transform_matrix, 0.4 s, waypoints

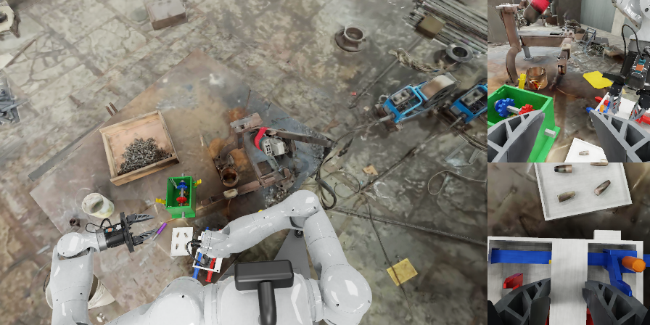R 177 185 61, 5 25 -97, 97 -25 -1, 32. L 262 376 220, 33 -86 -38, -93 -36 0, 44. Camera 51 39 1213, 41 -2 -91, -5 -100 -1
right matrix: 0.241 0.969 0.054 0.177 0.936 -0.246 0.252 0.185 0.257 -0.010 -0.966 0.061; gripper: 0.032
left matrix: 0.137 -0.933 0.333 0.262 -0.356 -0.360 -0.862 0.376 0.924 0.000 -0.381 0.220; gripper: 0.044

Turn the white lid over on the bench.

right matrix: 0.237 0.970 0.064 0.182 0.937 -0.245 0.250 0.184 0.258 0.001 -0.966 0.061; gripper: 0.000
left matrix: 0.136 -0.933 0.334 0.261 -0.357 -0.361 -0.862 0.376 0.924 -0.002 -0.382 0.220; gripper: 0.045
